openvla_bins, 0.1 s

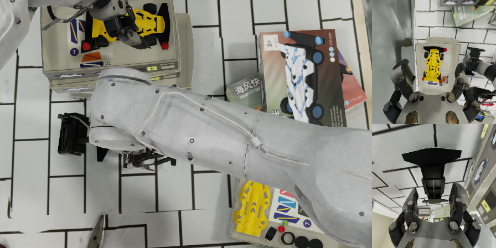R -83 29 910, 0 20 98, 7 -98 20, 79. L -72 -180 797, 44 5 90, 12 99 -12, 106. Camera 940, 0 -22 -97

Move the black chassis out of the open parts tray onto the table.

128 129 135 128 128 128 81 128 128 128 128 128 128 224
